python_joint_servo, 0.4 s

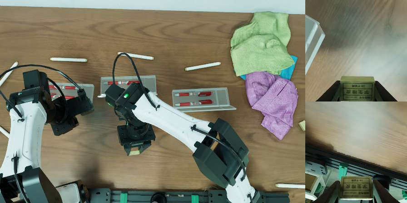R joints 54 122 98 -79 -26 35, 150 84 112, -48 11 -87, 20 -95 -23, 33. L joints 15 83 56 -61 15 80, 243 281 115, 10 -21 -97, -89 -46 1, 33. Camera 37 40 930, 32 -2 -95, 1 -100 2
right.servo_j([0.946, 2.126, 1.706, -1.385, -0.461, 0.619])
right.gripper.move(0.033)
left.servo_j([0.267, 1.448, 0.969, -1.064, 0.254, 1.396])
left.gripper.move(0.033)

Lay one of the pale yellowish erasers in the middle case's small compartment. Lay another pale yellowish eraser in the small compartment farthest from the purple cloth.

right.servo_j([0.603, 2.057, 1.729, -1.218, -0.558, -0.355])
right.gripper.move(0.000)
left.servo_j([0.188, 1.891, 1.534, -1.210, 0.278, 1.780])
left.gripper.move(0.000)
